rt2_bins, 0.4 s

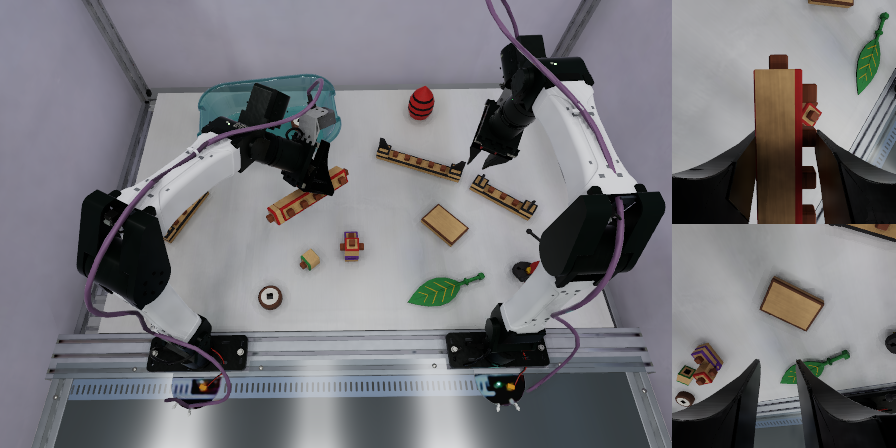R 336 -271 210, 29 5 -95, -37 -92 -16, 27. L 301 42 177, 15 -74 -65, -71 -54 45, 43. Camera -165 17 872, 48 0 -88, -1 -100 -1

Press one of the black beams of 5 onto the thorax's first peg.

0 129 89 110 119 131 112 177 128 128 127 129 128 129 169
